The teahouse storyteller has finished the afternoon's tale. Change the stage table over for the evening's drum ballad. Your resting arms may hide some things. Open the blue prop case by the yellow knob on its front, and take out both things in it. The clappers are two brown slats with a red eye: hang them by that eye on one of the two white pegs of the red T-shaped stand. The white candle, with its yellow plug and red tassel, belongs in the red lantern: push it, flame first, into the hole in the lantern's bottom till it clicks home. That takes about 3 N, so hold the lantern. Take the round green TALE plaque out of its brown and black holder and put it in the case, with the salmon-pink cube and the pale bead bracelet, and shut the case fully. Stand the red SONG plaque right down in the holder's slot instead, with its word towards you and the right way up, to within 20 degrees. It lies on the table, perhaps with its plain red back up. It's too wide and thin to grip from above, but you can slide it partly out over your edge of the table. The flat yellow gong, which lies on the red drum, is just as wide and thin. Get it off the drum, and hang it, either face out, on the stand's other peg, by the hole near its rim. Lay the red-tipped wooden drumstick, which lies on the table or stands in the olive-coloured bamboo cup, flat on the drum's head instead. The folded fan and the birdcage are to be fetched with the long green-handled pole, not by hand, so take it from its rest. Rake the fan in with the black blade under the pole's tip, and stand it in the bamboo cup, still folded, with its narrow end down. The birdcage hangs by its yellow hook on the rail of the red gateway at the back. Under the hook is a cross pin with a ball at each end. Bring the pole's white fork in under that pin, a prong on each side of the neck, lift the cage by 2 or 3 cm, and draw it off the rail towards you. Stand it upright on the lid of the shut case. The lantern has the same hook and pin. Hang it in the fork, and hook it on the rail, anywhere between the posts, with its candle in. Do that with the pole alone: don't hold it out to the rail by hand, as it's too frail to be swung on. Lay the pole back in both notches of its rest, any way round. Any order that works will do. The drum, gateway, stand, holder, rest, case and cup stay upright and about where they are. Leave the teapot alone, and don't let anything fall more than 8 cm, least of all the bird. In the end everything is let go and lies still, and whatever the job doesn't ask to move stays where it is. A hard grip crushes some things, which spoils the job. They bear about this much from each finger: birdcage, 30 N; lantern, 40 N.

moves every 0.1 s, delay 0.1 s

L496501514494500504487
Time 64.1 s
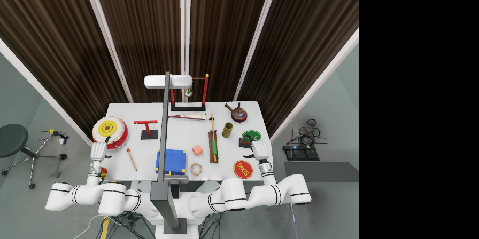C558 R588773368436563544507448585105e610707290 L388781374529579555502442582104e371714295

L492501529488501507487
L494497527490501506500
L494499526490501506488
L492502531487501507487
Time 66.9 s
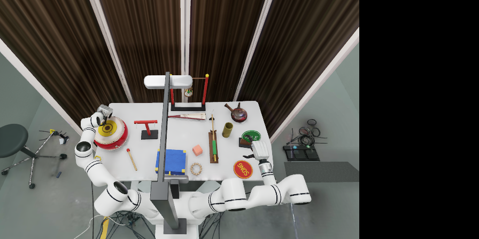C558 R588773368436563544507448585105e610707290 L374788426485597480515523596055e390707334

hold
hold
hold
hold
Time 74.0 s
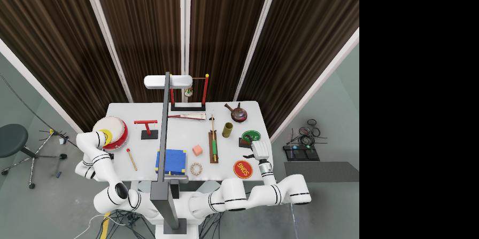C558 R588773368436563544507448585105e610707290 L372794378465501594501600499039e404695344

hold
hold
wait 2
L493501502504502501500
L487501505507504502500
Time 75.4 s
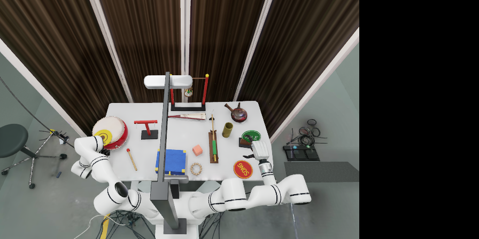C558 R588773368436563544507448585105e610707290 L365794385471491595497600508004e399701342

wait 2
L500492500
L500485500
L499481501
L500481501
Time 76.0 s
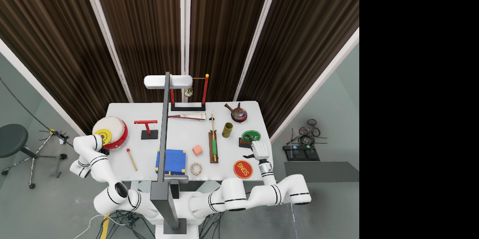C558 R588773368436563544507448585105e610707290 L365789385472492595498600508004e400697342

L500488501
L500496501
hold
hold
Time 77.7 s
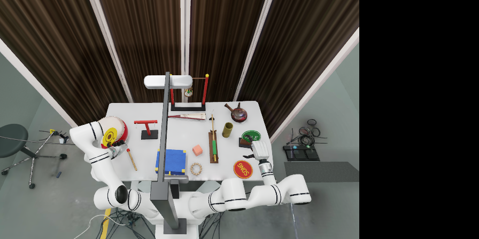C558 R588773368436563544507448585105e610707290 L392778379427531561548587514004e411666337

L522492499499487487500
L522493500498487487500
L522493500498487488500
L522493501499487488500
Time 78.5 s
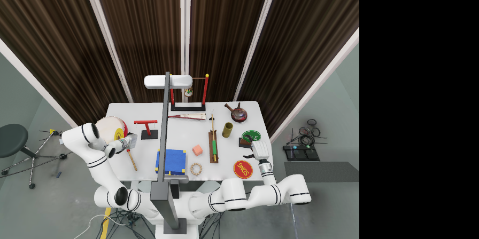C558 R588773368436563544507448585105e610707290 L410773379427563526568565535004e413656329

L522496505499487487500
L522496506498487487500
L522496506498486487500
L521497507499486488500
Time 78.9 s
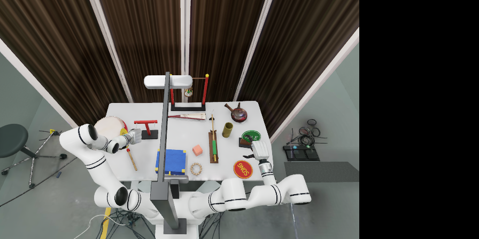C558 R588773368436563544507448585105e610707290 L419771381437577510571552548004e412655328

L522498507498487487500
L523499507498487487500
L520500508498486487500
L522501508498487487500
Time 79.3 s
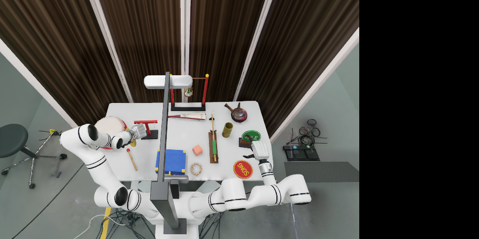C558 R588773368436563544507448585105e610707290 L428771384453588496568540562004e413655328

L521500509498487487500
L521501509498486487500
L521502511498486487500
L522502511498486487500
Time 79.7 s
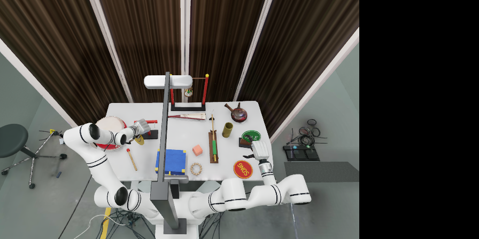C558 R588773368436563544507448585105e610707290 L437771388473595485561529574004e414657331

L522502511498486487500
L522502511498486487500
L523502511499487487500
L522502511499487487500
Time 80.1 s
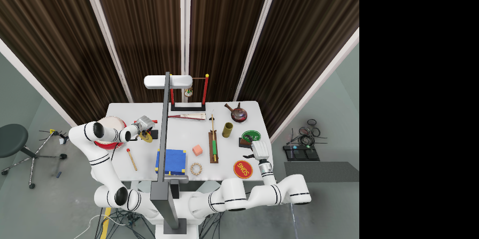C558 R588773368436563544507448585105e610707290 L446771393496598479549520585004e416660334

L522502511498486487500
L521502512498486487500
L522502511498487487500
L521503511498487487500
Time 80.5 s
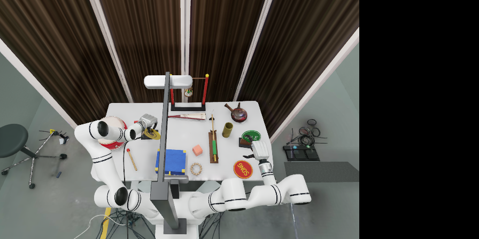C558 R588773368436563544507448585105e610707290 L456772397519596478534514593004e418664338

L517504509498487488500
L511503506499491492500
L504507505500496497500
L501509505
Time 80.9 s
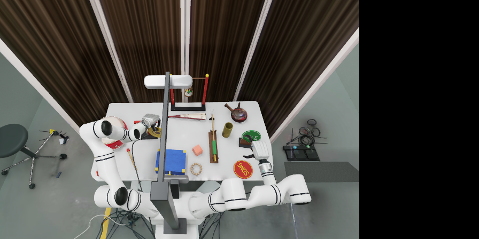C558 R588773368436563544507448585105e610707290 L461774401533592480523512596004e419667341

L501509504
L501508504
L501507503
L501507502499499499500
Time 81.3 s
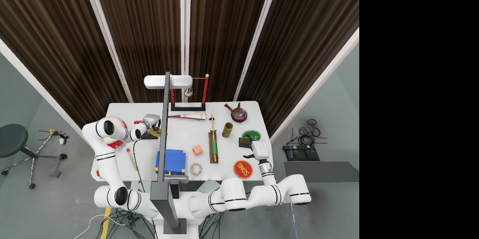C558 R588773368436563544507448585105e610707290 L461777402533592480523513596004e420670342

L501507503
L500506502
L500503500
hold
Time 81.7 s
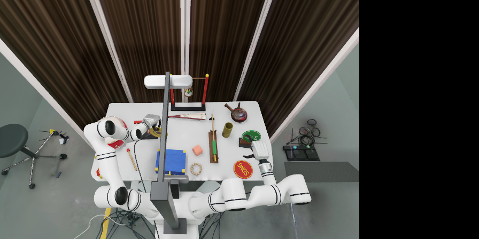C558 R588773368436563544507448585105e610707290 L461779403533592480523513597004e420672343

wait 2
L501501502500499499500
L502501505
L502501506500498499500
L502501505500497499500
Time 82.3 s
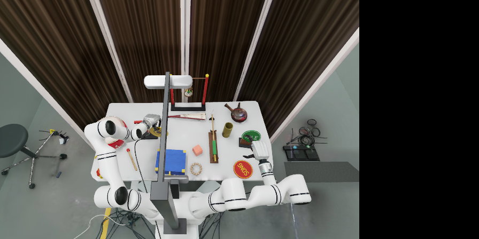C558 R588773368436563544507448585105e610707290 L462779405535592481521513597004e421673344

L501500506
L500499508
L500500505
L500500504
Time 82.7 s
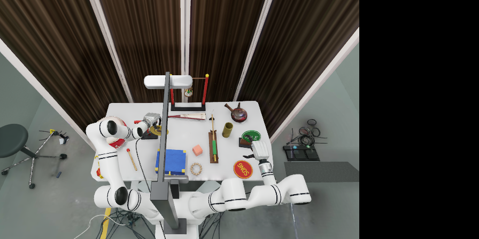C558 R588773368436563544507448585105e610707290 L462779407536591481519513597004e422674344

L500499506
L500499505
L500500502
hold
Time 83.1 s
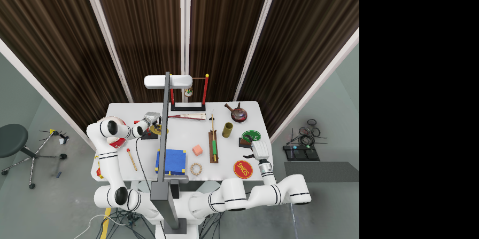C558 R588773368436563544507448585105e610707290 L462779408536591481520513597004e422674345

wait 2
L500500503
L499500506
L499500506
L499502505
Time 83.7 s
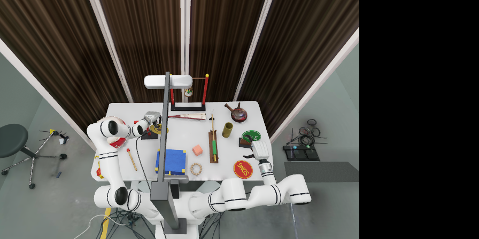C558 R588773368436563544507448585105e610707290 L462779410536591481520512597004e422675345

L499504505500501500500
L499504502499501500534
L499502500499500500534
L500500500500500500518
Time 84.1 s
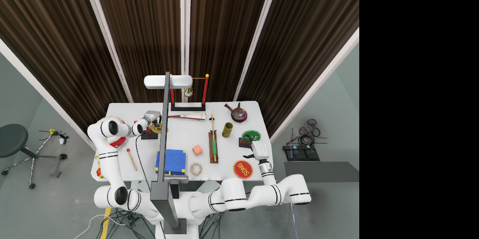C558 R588773368436563544507448585105e610707290 L461780411536591481520513597025e422676345

L500500499500500500505
hold
hold
hold
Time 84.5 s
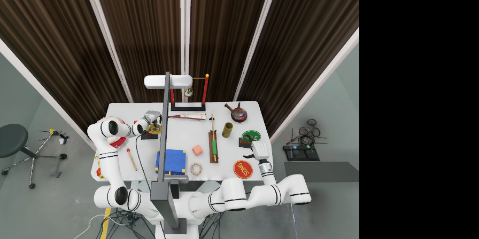C558 R588773368436563544507448585105e610707290 L461780411535591481520513597026e422676345

hold
hold
hold
hold
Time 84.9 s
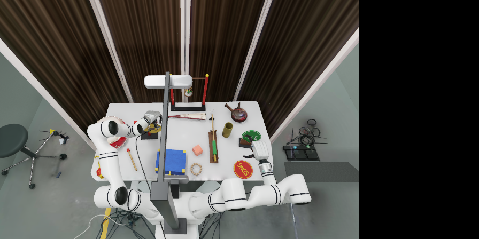C558 R588773368436563544507448585105e610707290 L461780411536591481520513597026e422676345

hold
hold
hold
hold
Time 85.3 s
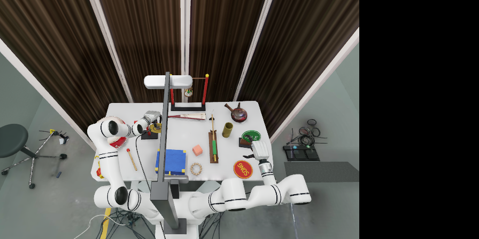C558 R588773368436563544507448585105e610707290 L461780411536591481520513597026e422676345

hold
hold
hold
hold
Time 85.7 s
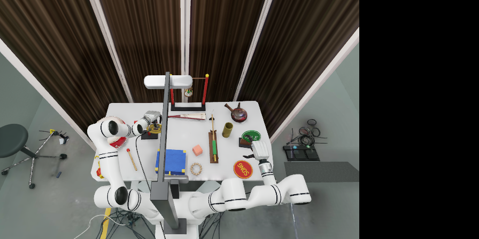C558 R588773368436563544507448585105e610707290 L461780411536591481520513597026e422676345

hold
hold
hold
hold
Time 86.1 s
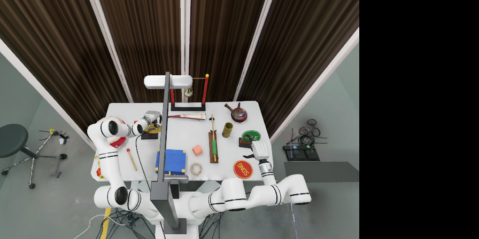C558 R588773368436563544507448585105e610707290 L461780411536591481520513597026e422676345

hold
hold
hold
hold
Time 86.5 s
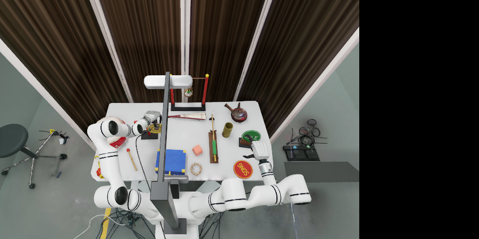C558 R588773368436563544507448585105e610707290 L461780411536591481520513597026e422676345

hold
hold
hold
hold
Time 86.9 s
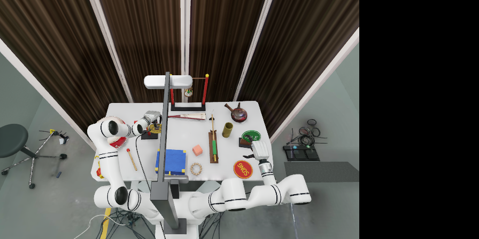C558 R588773368436563544507448585105e610707290 L461780411536591481520513597027e422676345

hold
hold
hold
hold
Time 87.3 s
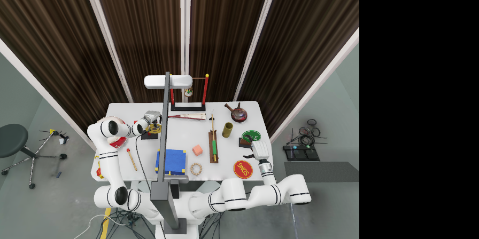C558 R588773368436563544507448585105e610707290 L461780411536591481520513597027e421675345

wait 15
L494485501
L487470502
L485471491
L487482475
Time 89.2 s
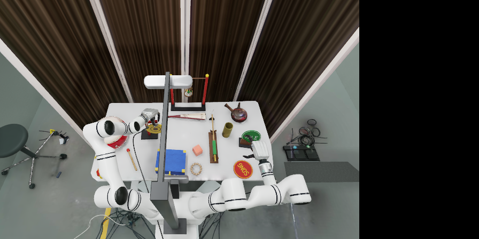C558 R588773368436563544507448585105e610707290 L457771410536591481520512597027e418669341

L488488472
L485491475
L484496471
L483499469
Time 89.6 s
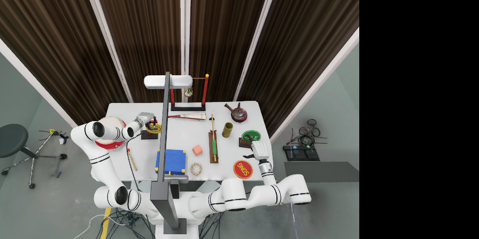C558 R588773368436563544507448585105e610707290 L452768397535591480521513597027e411663335

L481504473502503501500
L479510475503506502500
L480511479503506502500
L480513481503508502500
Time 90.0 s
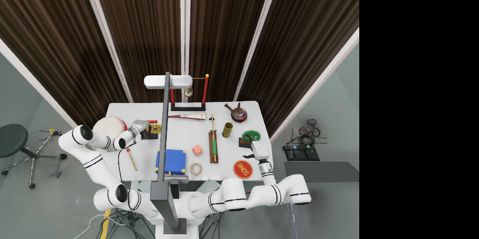C558 R588773368436563544507448585105e610707290 L445771386532593481527511596027e401665330

L478516480504511503500
L477518479504511503500
L478519481504510502500
L477521481504510502500
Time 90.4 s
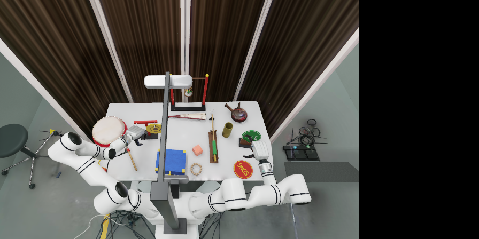C558 R588773368436563544507448585105e610707290 L436778378526595482541506591027e390672325

L476522480503511503500
L476523482504512503500
L476525484505513504500
L479523484504511503500
